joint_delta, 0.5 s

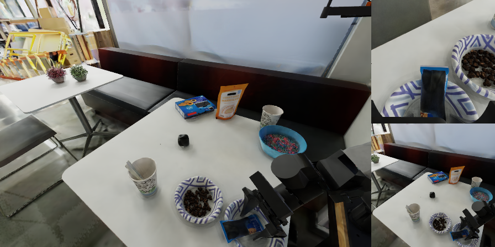R joints 27 80 23 15 -18 -16, 256 174 27, 49 59 -64, 77 -64 1, 57. Camera 302 403 509, 45 -66 -60, -84 -55 -3

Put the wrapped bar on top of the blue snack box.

R500515504495514510487
